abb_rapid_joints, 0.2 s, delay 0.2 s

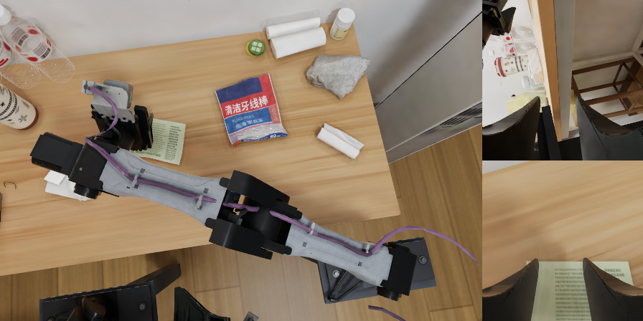R joints 63 157 142 -56 64 69, 381 156 59, 86 -28 -42, -32 -95 -1, 46. L joints -129 140 60 -78 -50 -73, 6 116 1, 97 -1 -24, -24 1 -97, 37. Camera 111 -19 707, 21 -3 -98, -16 -99 0
T_ROB_R: MoveAbsJ [62.8,156.5,142.0,-56.0,63.5,69.3], vmax, fine, tool0;
T_ROB_R: g_MoveTo 45.5;
T_ROB_L: MoveAbsJ [-128.5,139.8,59.8,-77.9,-49.6,-72.7], vmax, fine, tool0;
T_ROB_L: g_MoveTo 37.0;

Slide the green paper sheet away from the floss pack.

T_ROB_R: MoveAbsJ [60.7,159.3,138.9,-48.5,62.5,65.2], vmax, fine, tool0;
T_ROB_R: g_MoveTo 44.6;
T_ROB_L: g_MoveTo 35.8;
